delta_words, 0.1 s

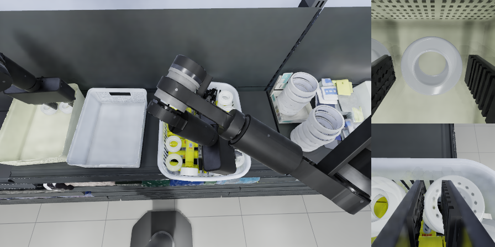R 148 466 149, 64 77 2, 3 1 -100, 14. L -416 523 332, -3 98 18, 100 1 10, 59. Camera 554, 1 89 45, 100 -2 0

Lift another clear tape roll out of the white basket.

R close 9 L right 0 open 4
